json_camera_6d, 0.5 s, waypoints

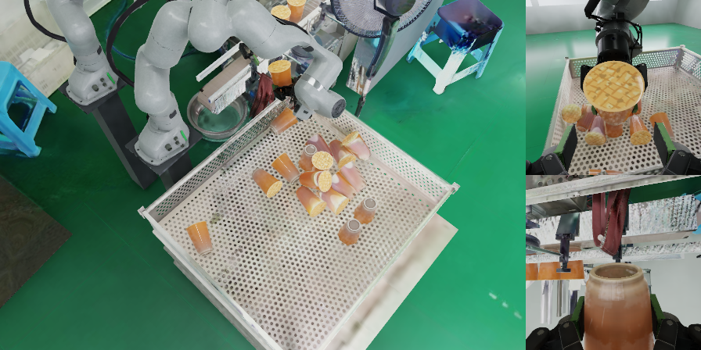R 74 -359 1604, -51 -41 75, -81 51 -27, 69. L 22 -449 1589, 56 81 -17, -82 50 -28, 88. Camera 1399, 0 -47 -88
{"right": {"position": [0.074, -0.359, 1.604], "rotation": [0.274, 0.753, 0.598, -0.815, 0.512, -0.271], "gripper": 0.069}, "left": {"position": [0.022, -0.449, 1.589], "rotation": [0.139, -0.293, -0.946, -0.818, 0.503, -0.277], "gripper": 0.088}}

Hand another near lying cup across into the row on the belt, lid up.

{"right": {"position": [0.070, -0.364, 1.598], "rotation": [0.269, 0.756, 0.597, -0.818, 0.506, -0.273], "gripper": 0.028}, "left": {"position": [0.022, -0.450, 1.589], "rotation": [0.135, -0.294, -0.946, -0.818, 0.506, -0.274], "gripper": 0.088}}
